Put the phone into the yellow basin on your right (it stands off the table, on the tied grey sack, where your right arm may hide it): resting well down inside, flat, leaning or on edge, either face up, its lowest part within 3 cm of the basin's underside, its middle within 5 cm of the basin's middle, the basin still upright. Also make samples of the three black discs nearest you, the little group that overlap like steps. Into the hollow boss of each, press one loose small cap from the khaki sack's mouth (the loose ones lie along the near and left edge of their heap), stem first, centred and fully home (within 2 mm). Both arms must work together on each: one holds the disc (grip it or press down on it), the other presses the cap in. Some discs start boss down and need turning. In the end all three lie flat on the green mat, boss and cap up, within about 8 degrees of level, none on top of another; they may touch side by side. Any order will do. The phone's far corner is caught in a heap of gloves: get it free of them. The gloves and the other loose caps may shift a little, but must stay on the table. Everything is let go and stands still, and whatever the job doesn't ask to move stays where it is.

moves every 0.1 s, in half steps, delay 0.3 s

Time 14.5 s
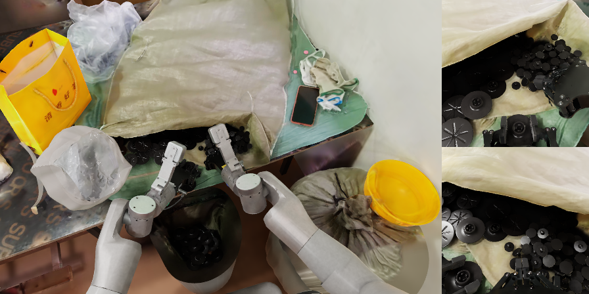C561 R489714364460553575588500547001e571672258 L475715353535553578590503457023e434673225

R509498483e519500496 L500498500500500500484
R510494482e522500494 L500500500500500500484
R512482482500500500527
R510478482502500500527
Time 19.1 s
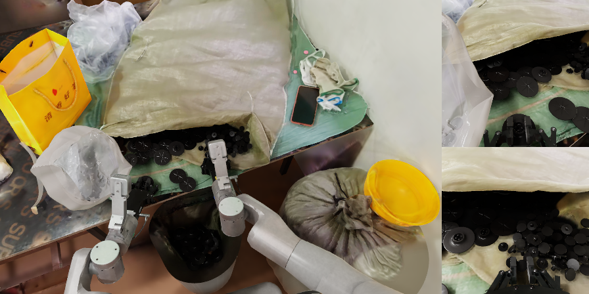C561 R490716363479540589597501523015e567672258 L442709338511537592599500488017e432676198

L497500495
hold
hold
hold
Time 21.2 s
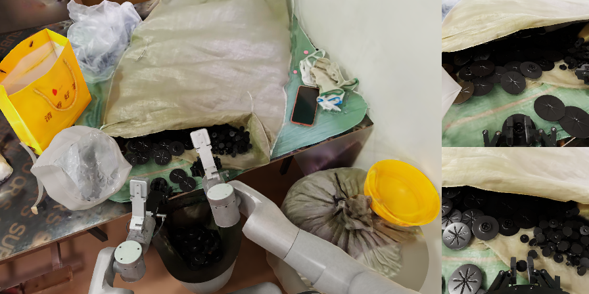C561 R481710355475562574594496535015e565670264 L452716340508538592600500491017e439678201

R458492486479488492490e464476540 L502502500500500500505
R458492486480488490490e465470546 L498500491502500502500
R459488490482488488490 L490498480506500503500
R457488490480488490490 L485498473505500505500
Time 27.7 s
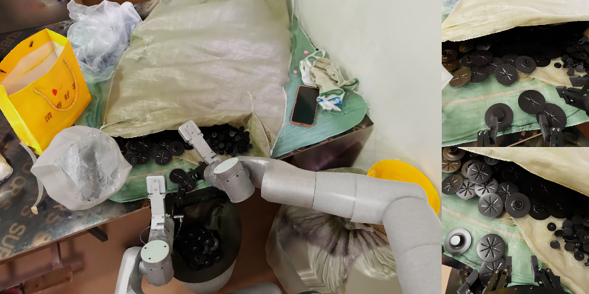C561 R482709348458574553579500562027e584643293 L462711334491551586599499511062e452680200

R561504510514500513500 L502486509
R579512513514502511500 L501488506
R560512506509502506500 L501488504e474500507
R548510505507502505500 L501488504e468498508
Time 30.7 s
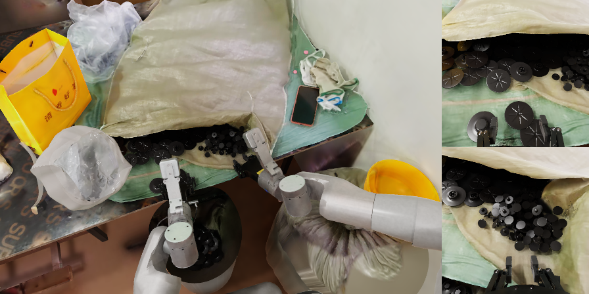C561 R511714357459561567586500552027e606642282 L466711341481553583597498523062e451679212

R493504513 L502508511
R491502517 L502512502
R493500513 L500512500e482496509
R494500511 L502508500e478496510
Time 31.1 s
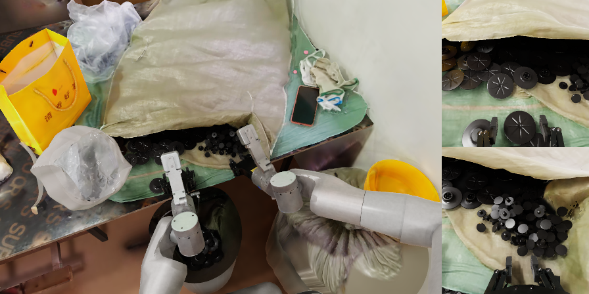C561 R509715359459562567586501551027e603644283 L465713345477553582596497529062e451679218

R493498513 L498508502
R491498517 L500510502
R491498515502500500495 L500508500500500502460
R493500513502502500495 L502502500500500500460
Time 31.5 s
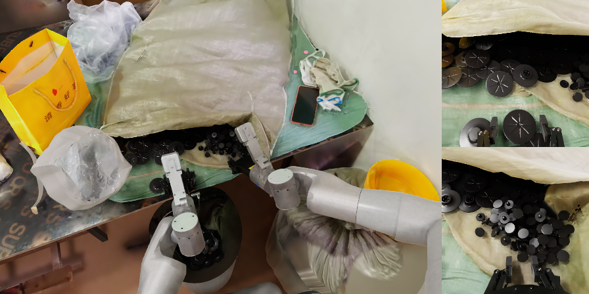C561 R508716361459562567586501551027e601644284 L465715346477553582596497529062e449678219

R497500507 L502498500500500500460e482496509
R499500504 L502498500500500500460e478494510
R499498504500500500486 L500498502502502502460
R500498502500500500486 L500498502502500500460
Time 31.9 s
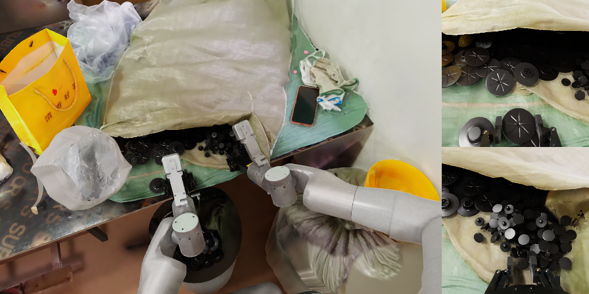C561 R506716363460562567586501551023e599645285 L465716345477553581596497529049e449678219

R500498502500500500490
R500498502500500500494
R500498502500500500494
R500498500500500500494
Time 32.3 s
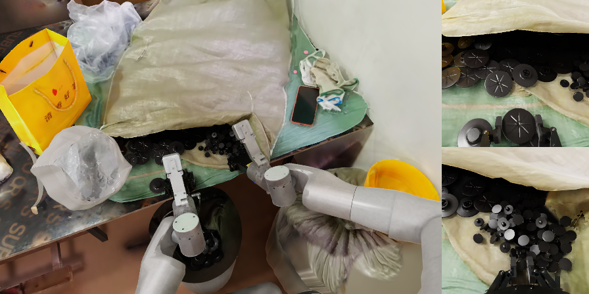C561 R506716363460562567586501551015e599645285 L465716346477552582596497529049e447678220

hold
hold
hold
hold
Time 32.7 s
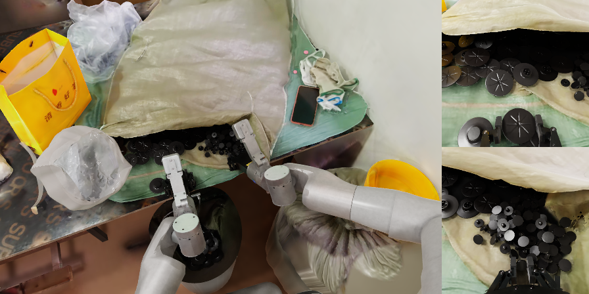C561 R506716363459562568586501551015e599644285 L465716346477552582596497529049e446677220

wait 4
R503484496497500504490 L502482498500502498490
R505468493497500506490 L505464497
R507456497497498507490 L510450500501502494490
R507458497496498509504 L514452501502502490490
R506462499488498518500 L527450507504504478490
R503466496481498527490 L540452512506506469490e493498505
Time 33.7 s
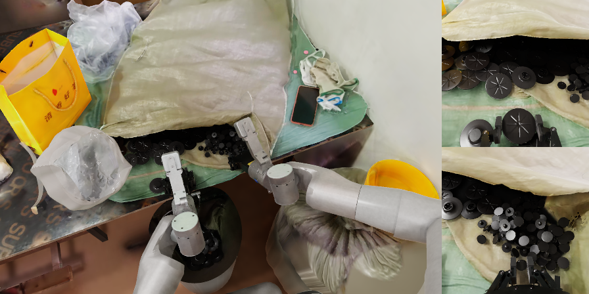C561 R507712361457562565586505552015e602642284 L466711345479553582596496528049e446677220

R508468502480500531490 L546452517507508463490e493496507
R508470502480498531504 L545448521509508465490
R508476500480498531500 L545448521509508465490
R509476504480498529490 L547448519509508463490
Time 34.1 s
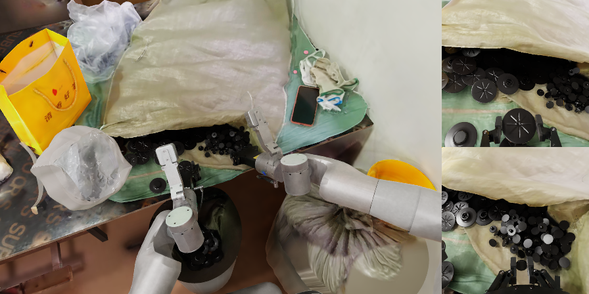C561 R506704360445561557582526551015e607639283 L474703347493554584594476523049e446677221

R510480502478498528490 L541454518507508463490
R508480502478500528504e509506485 L539460518507508463490e492496511
R506482501478500528500e505510487 L531468516507506465490e484496509
R502486498478498530490 L526474515507508467490
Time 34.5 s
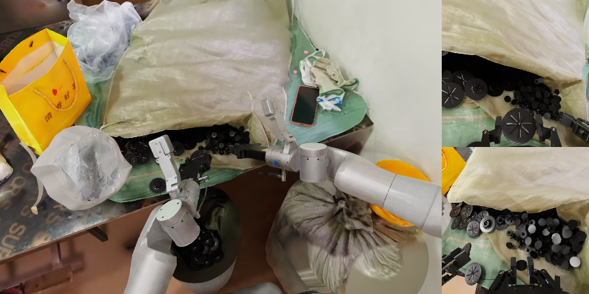C561 R506698359430555546572551547015e611637281 L484693351512549587586451515049e446677222

R502490498478498530490 L522484512507508467490
R500488500478498530504 L512488513507506465490
R498490500478498530500 L511498508505508464490
R496492499478500530490 L507504507505508464490e484498497
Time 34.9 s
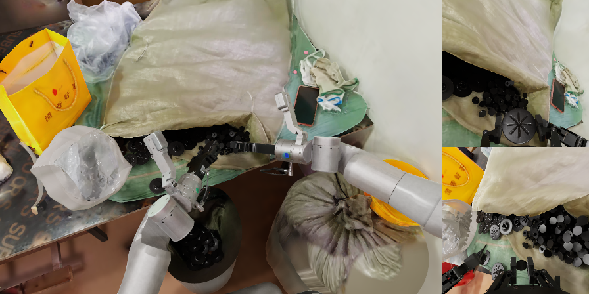C561 R506694359418545537557572539015e611638280 L490687354529539588571430507049e445677223

R496494497478498530490 L503508507505508464490e482496500
R494496497478498530504 L500510508505508466490
R496496501478498530500 L500508508505506466490
R494494497477498532490 L500508510505506466490
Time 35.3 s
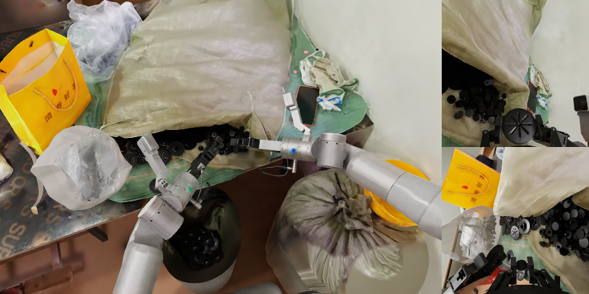C561 R505691358409530529538588527015e609641280 L493686355544525586550414499049e444677222

R494494499478498530490 L504506509505508464490
R492496498478498530504 L502506509505508464490
R496498501486500518500e476522497 L502506509505508464490e495490526
R498502502495500505490 L502508511505508464490e496488532
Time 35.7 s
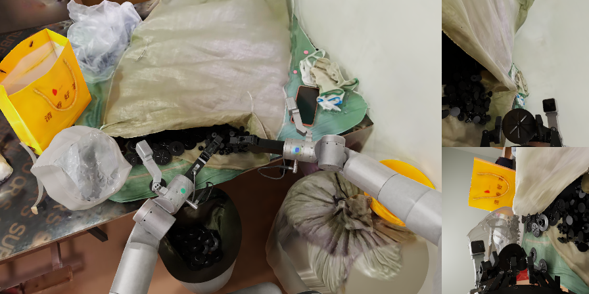C561 R505689358404516524519597515015e605644281 L494687356552511585530405494049e444676223

L506510509507508467490
R498504498500500500504 L509508508505508466490
L507506505502506480490
R500502500500502500490 L501504504
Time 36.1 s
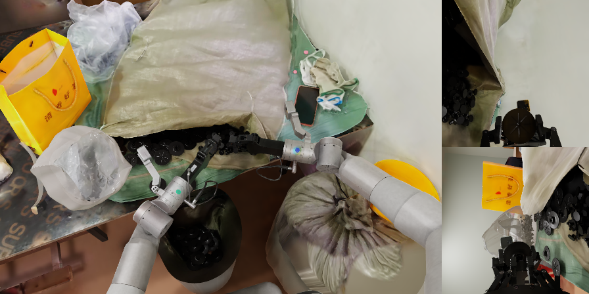C561 R504688358403507522509599507015e601647281 L495688358558490581500401488049e444674229

hold
R500500498500500500504 L504498499
L504498499
R500500500500500500490
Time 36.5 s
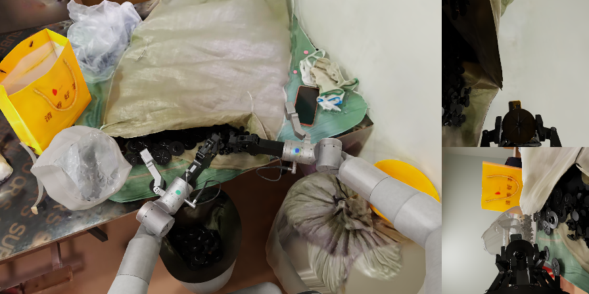C561 R504688357403507522509599507015e601647281 L495689359559485580492401487049e446673232

hold
R500500500500500500504
R496502501
R491502502500500500490
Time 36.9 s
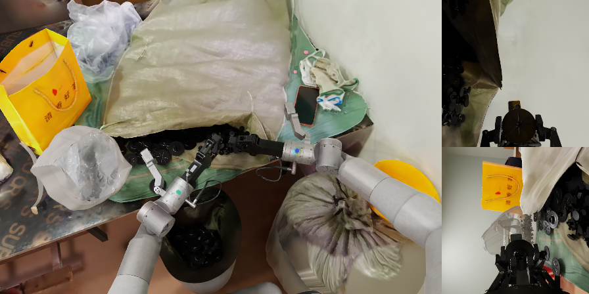C561 R504688357403507522509599507015e601647281 L496689359559484579491401487049e446673233

R487500502
R485498501500500500504
R483498503
R481498502500500500490
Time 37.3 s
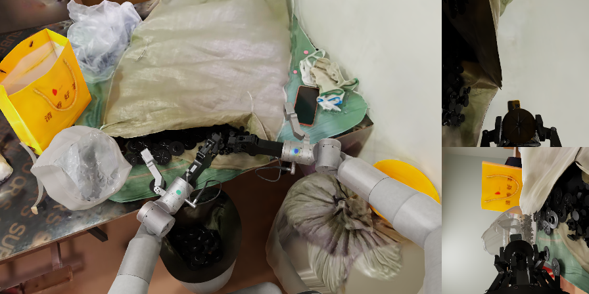C561 R503689358403507522509599507015e601648281 L496689359559484579491401487049e446673233

R481500502
R483502503500500500504
R487502502
R487502502500500500490
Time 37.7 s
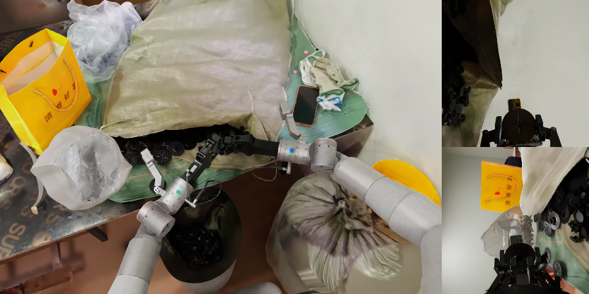C561 R500688358403508522509599507015e599648281 L496689359559484579492401487049e446673233

R487502502
R487502502500500500504
R492502500
R494502501500500500490 L504498499
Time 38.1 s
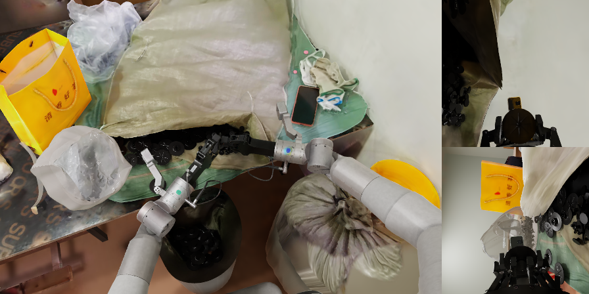C561 R498689358403507522509599507015e598649282 L495689359559485580492401487049e446673233

R496500499 L506498499
R496500499502500498504 L506498499
R496500499 L507498497
R496500499500500500490 L507498497
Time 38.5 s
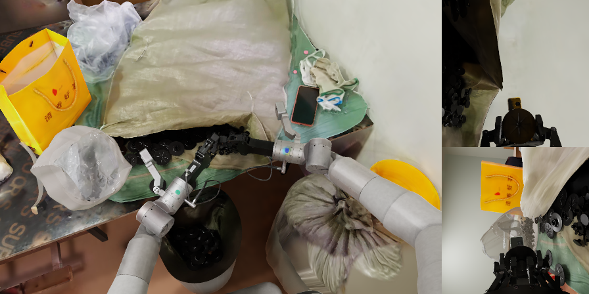C561 R497689358403507523509599506015e597649282 L495689359558485580492401487049e446673233

L506498499
R496500499500498500504 L507498497
L507498497500502500514
R496500499500500500490 L506498499500502500514
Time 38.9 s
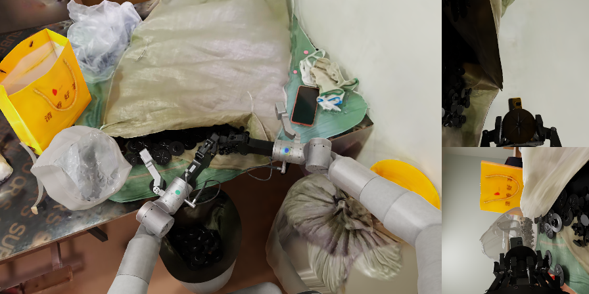C561 R497689358403507523509599507015e597649282 L495689359558485580492401487049e446673233

L506496499500502500512
R498500500500500500504
L496500501
R500500500500500500490 L496502501
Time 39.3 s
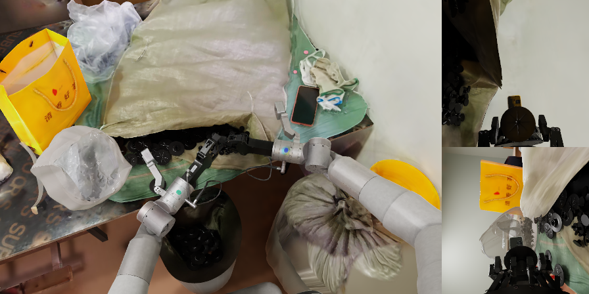C561 R497689358403507522509599507015e597649282 L496689359559484579491401487060e446673233

hold
R500500500500500500504 L483502503
L469504504
R508500500500500500490 L473504493503500515500
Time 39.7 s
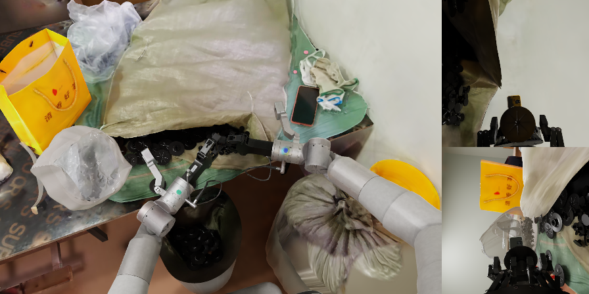C561 R497689358403507522509599507015e597649282 L496688359559484579491401487062e446673233

R516498499 L490502480508502530500
R509504496505494487504 L504498470512504535500
R498510491510490471500 L507502467509506536500
R489502492515486466490 L505502466507506536500e456498473
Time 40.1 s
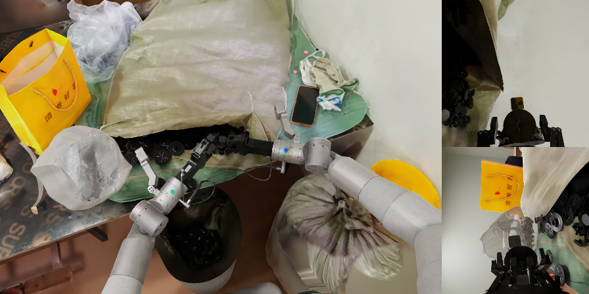C561 R498689358403507522509599507015e598648283 L492689357561489579502401484062e442673231

R489498494514486468490 L504498468509506536500
R489500494514486468490 L504502468509506536500
R489500494514486468490 L504502468509504536500
R489500494515486466490 L500504467509504536500
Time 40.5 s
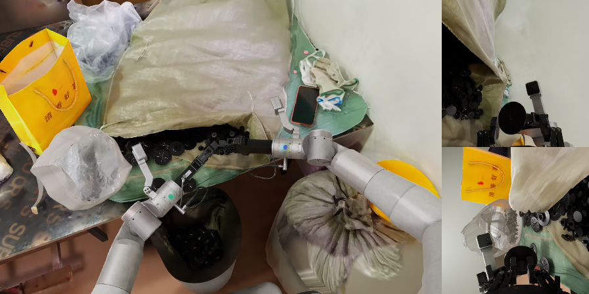C561 R497692356405528515530594516015e600645284 L493689352565501576527406478062e434673226

R489500494515486466490 L498506467510506534500
R487498493514486468490 L492510470510506534500
R487500493514486468490 L487514471509506536500
R483502491514486468490e478492518 L483516472509506536500
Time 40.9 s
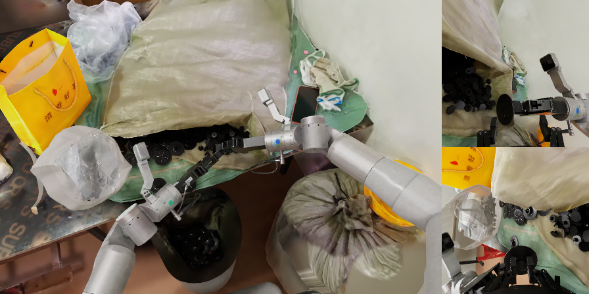C561 R495694354412547511548584526015e600641287 L493689347565511575547416472062e428672222

R482502490512486468490e474492519 L481518474509506536500
R480504490512486470490 L474520475509504536500
R478506490514484468490 L472520476509504536500
R480512486514484468490 L466526475509506536500
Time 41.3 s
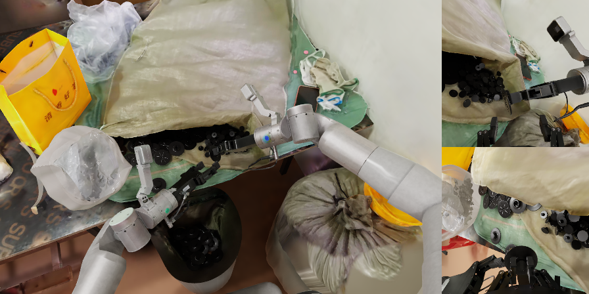C561 R494696353425566508564567539015e597638291 L490693341564523573565433465062e421669219

R478512486514484468490 L464530475509506536500
R480516486512486468490 L460530478509504536500e475486481
R477516483512486468490 L461530478507504536500e480488480
R477520483512484468490e448476527 L460532476507504536500
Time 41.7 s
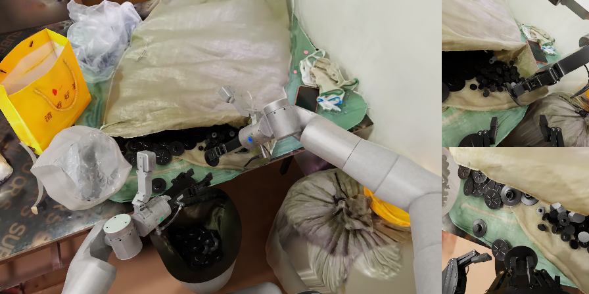C561 R492700350445583509574543552015e589636296 L482698336557536574581458458062e414665215

R477522483512484468490e444472528 L460532476507506536500
R480520488515486466490 L460534474507506536500
R480518488514486470490 L464532477508504534500
R482512488508490481490 L479520484506502520500
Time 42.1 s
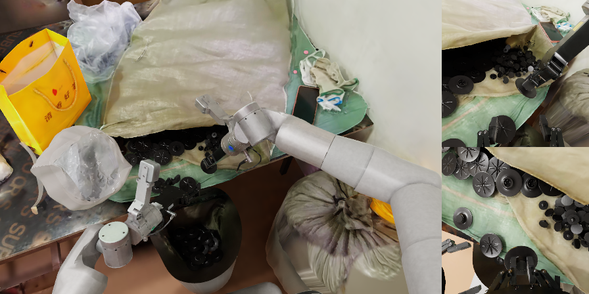C561 R489705347465593512576521562015e580633300 L474704332549545575587483453062e410662212

R489518492505494487490e467480512 L496508491501502506500
R493524495504496489490e469480510 L501504496
R496516499504496491490
R496512501
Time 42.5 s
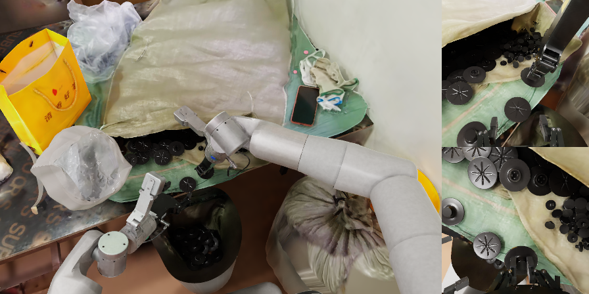C561 R486709345479596516573505568015e571631303 L469708330543550576588499452062e406660210

R500514502
R500518500
R500518498e493488505
R500516498e495484507
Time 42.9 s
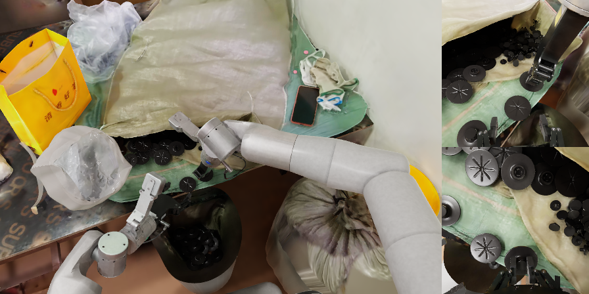C561 R485712345482597517572501569015e567629304 L469708330543550576587499451062e406660210

R501508504
R499504504
R500506502
R500508500
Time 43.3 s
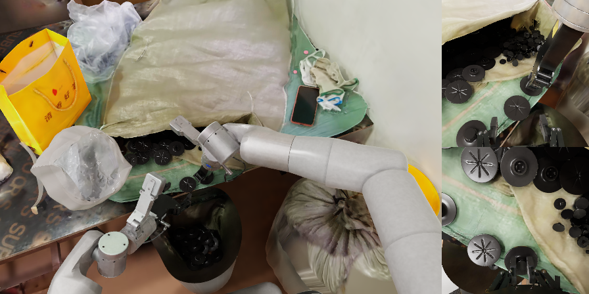C561 R485715345483597517572501569015e566628304 L469708329543550575587499451062e406660210

R500506500
R500504498e497490504
Re497488504
hold
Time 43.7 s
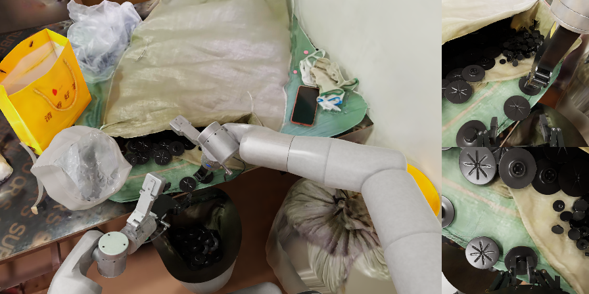C561 R485716345483597517572501569015e566628304 L469708329543550575587499451062e406660210

hold
hold
hold
hold
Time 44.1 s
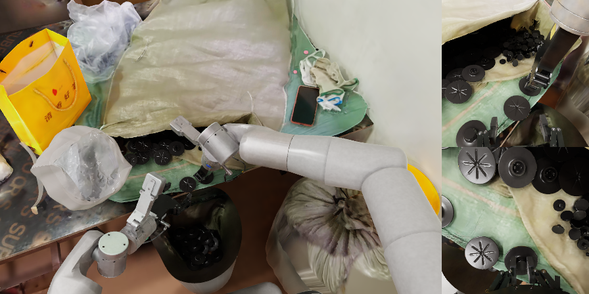C561 R485716345483597517572501569015e566627304 L469708329543550575587499451062e406660210

hold
hold
R498500500500500500514
R498500500500500500514
R500500500500500500511
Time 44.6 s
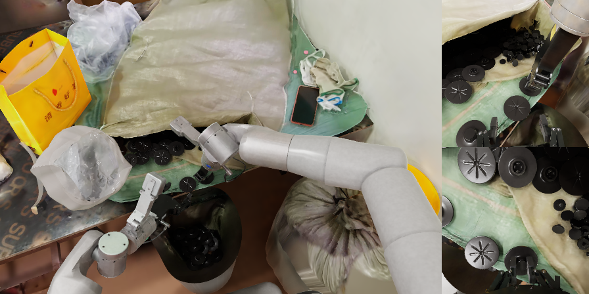C561 R486716345483597517572501569015e566627304 L469708329543550575587499451062e406660210

hold
hold
hold
hold
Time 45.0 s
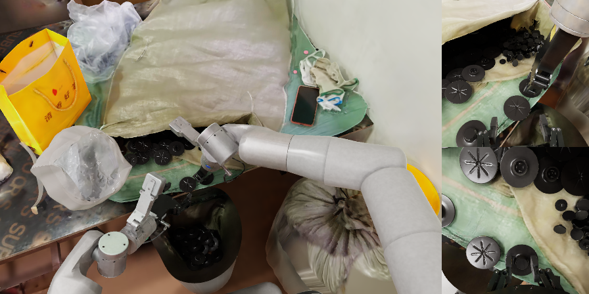C561 R485716344483597517572501569027e566627304 L469708329543550575587499451062e406660210

R502478502
R502456502
R498458508511508506500
R500474510520516510500
R505494505524520513500
R506504503526520513500
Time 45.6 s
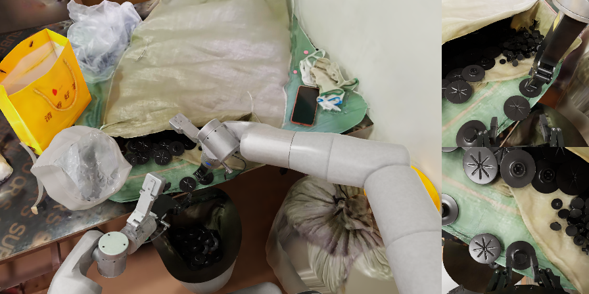C561 R485710346482596521574499567027e568626305 L469708329543550575587499451062e406660210

R508508502526522513500
R506510499526522513500
R506512499526522513500
R506512499526522515500
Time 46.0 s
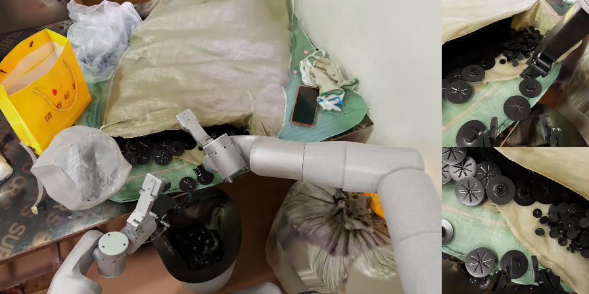C561 R486708349478588543584495554027e574629303 L469708329543550575587499451062e406660210

R506512501526522515500
R508514500524522513500
R504512499524522513500
R500512498526522513500
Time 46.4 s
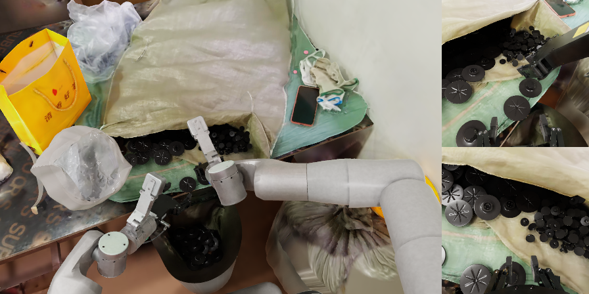C561 R487708352478576562592495540027e576634300 L469708329543550575587499451062e406660210

R502514500526522513500
R502514498526522513500
R501512496513512507500
R498512491e496518487
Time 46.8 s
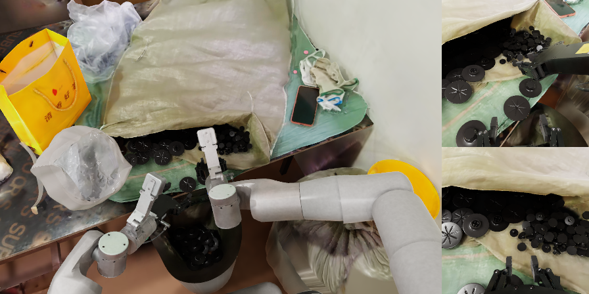C561 R488709354483557581598499521027e574642297 L469708329543550575587499451062e406660210

R500504498e503510493
R503504496
R502504498
hold
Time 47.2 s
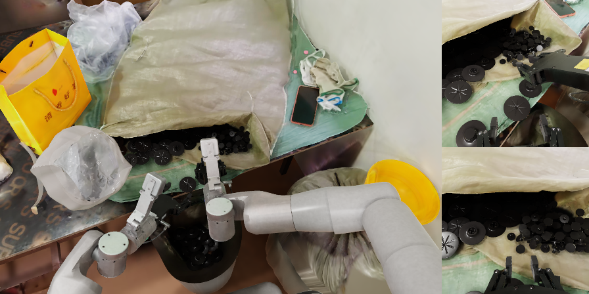C561 R488709354486551585599501516027e571646294 L469708329543550575587499451062e406660210

hold
R498508512494500499500 L506506511
R495514526488500498500 L511512525
R493510537486500497500 L514516531
R490506541488498500500 L514514531
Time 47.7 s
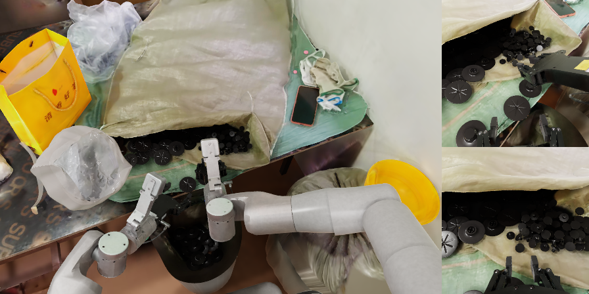C561 R488711354486552584599501516027e571646294 L469708330543550575587499451062e407660211

R493500527494500501500 L508510520
R499502518 L507508518502500502500
R494508509 L506510520
R496510509 L510510520
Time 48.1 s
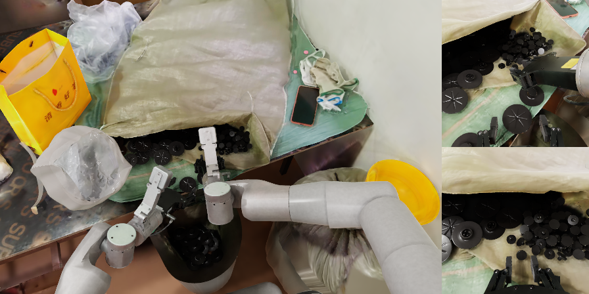C561 R487714361486560579599501516027e569645295 L472711335543550575587499451062e410662216

R497508506 L506508513
R497508506500500500495 L501510504
R496508509500500500495 L498514502
R497506507 L498514500
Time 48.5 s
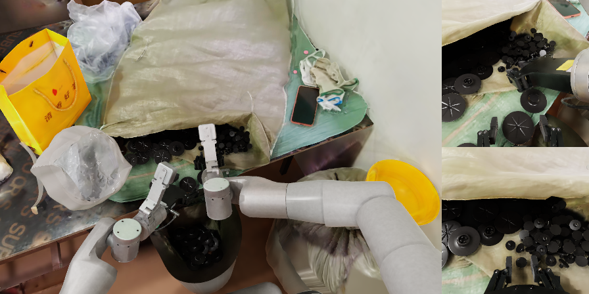C561 R487715362486560579599501516027e568645295 L474712338543550576587500451062e412663218

R500502502 L498516500
R498502500 L498518500
L498518498
R498502500500500500486 L498510498500500500460
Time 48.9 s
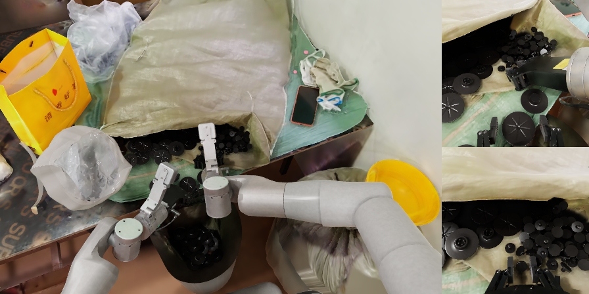C561 R487716364487560579599501516023e567645295 L474714339543549576587500451062e413663219

R498500498500500500486 L498506498500500500460
R500500500500500500490 L498506498500500500460
R500500500500500500494 L498506498500500500460
R500500500500498500494 L498506498500498500460
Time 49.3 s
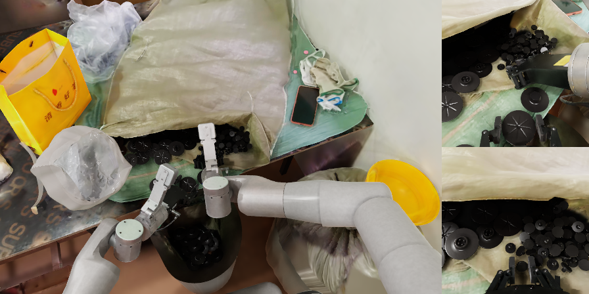C561 R486716364487560579599501516015e567645295 L474715339543549576587500451049e413664219

R500500500500500500494 L498506498498498502460
L498506498
L498504498
L498504498
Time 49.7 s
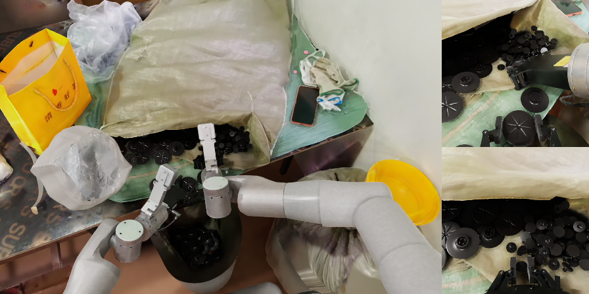C561 R486716364486560579599501516015e567645295 L474715339543549576587500451049e413664219

L498504498
L498504498
L498504498
L498504500
L498504500
L498504498
L498504498
L498504500
L498504498
R503484496497498504490 L498504498
R505466493497496506490 L498504500
R511456496496496509490 L500486498500500498490
R513456496496496511490 L503466496499500496490
